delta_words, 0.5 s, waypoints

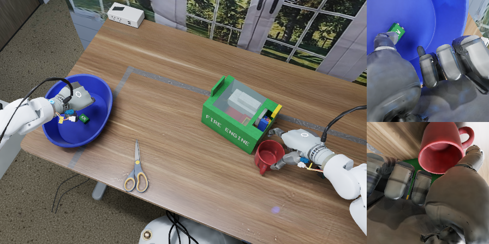R 296 939 372, -18 98 2, -4 1 -100, 94, tips -70 -110 232, -70 -223 232, -23 -142 136, -2 -144 133, 17 -151 126. L -364 967 544, -42 87 27, 46 -5 89, 43, tips -80 138 220, -82 191 222, -45 148 126, -24 150 123, -4 157 116. Camera 1034, 0 89 46, 100 0 0

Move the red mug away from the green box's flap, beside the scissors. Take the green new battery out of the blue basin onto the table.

R right 0 tipaway 0 L left 4 down 19 away 1 tipaway 3 cw 1 tipleft 8 close 1
